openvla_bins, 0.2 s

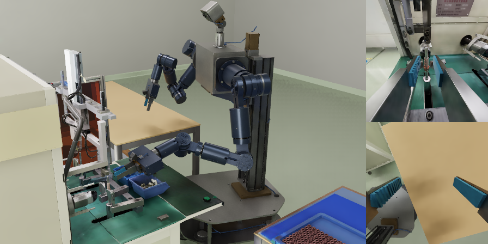R -221 -95 2582, -29 93 24, -25 -31 92, 92. L -248 203 1621, -82 43 -38, -52 -29 80, 23. Base. Camera 917, 0 -94 -34

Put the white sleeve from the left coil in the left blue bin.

128 128 128 128 128 128 254 127 130 128 128 128 128 59 128 128 128
